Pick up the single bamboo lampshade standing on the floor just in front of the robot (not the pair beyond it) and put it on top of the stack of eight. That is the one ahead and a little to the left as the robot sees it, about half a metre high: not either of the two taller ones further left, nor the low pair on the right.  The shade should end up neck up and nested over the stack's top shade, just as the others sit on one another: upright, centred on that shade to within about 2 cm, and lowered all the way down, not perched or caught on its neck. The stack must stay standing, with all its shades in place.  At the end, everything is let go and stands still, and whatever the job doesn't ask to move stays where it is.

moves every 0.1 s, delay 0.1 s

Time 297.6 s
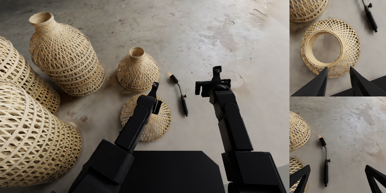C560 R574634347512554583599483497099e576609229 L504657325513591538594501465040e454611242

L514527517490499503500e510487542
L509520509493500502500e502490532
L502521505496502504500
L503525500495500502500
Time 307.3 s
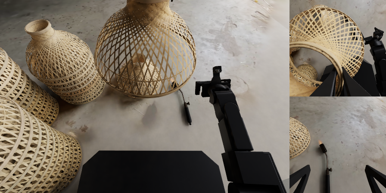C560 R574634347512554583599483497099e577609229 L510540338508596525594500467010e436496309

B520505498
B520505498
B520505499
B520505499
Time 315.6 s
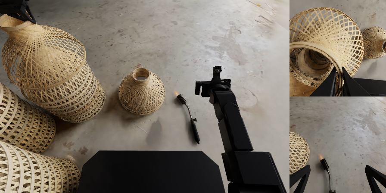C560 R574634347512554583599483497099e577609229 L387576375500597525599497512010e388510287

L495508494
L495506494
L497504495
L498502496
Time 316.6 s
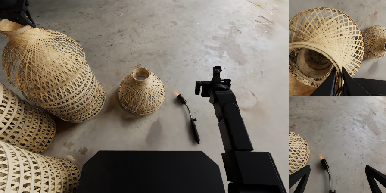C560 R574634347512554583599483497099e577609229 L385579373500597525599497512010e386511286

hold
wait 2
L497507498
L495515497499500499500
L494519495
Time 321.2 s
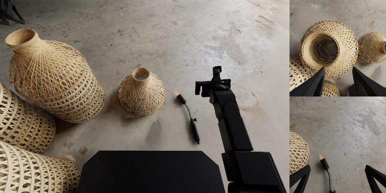C560 R574634347512554583599483497099e577609229 L383568362495591542599500512050e373508267

hold
hold
hold
hold
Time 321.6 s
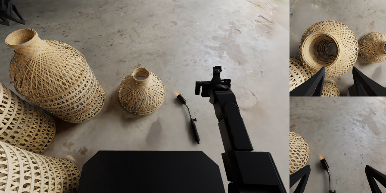C560 R574634347512554583599483497099e577609229 L384568362495591542599500512050e373508267

hold
hold
hold
hold
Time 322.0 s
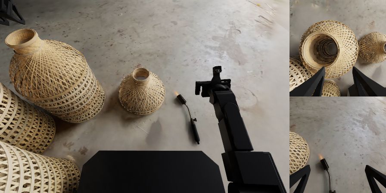C560 R574634347512554583599483497099e577609229 L384568362495591542599500512050e373508267

hold
hold
hold
hold
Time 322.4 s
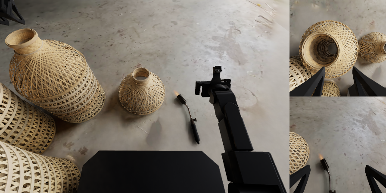C560 R574634347512554583599483497099e577609229 L384568362495591542599500512050e373508267

done
